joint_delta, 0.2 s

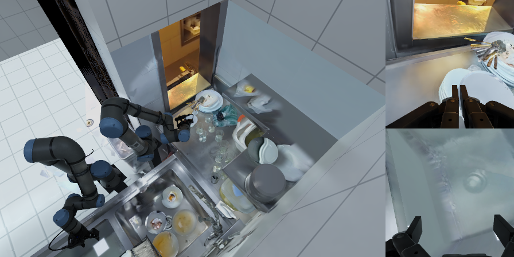R joints -132 -93 -147 -5 103 -12, 263 -515 428, 45 -10 -89, -44 -89 -12, 88. L joints -40 -76 -146 -36 142 -99, 147 480 543, -52 60 -61, 55 78 30, 5. Camera 755 -151 1900, -33 39 -86, 75 66 1

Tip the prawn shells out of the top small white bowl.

L500500500500500500495
